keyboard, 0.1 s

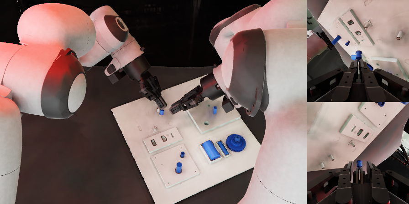R 71 849 606, -79 60 -14, -26 -53 -81, 28. L 23 849 622, 56 60 -58, 26 53 81, 3. Camera 961, 0 81 59, 100 0 0

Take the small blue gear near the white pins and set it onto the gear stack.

R> x1 L> x3
